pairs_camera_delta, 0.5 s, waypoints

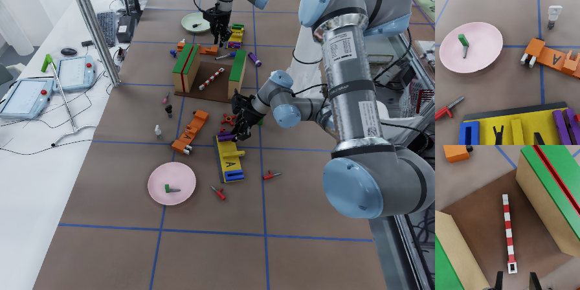R 6 -520 1373, -14 66 74, -71 -59 39, 34. L 68 -37 1095, -48 59 65, -5 -76 65, 40. Camera 1026, 0 -58 -82

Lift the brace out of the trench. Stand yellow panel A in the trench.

R: position x=-13 y=+34 z=+28 rotation rx=-5.9 ry=-6.5 rz=-4.6 grip=-1 | L: position x=+31 y=+38 z=+58 rotation rx=+2.7 ry=-14.4 rz=+4.6 grip=+1
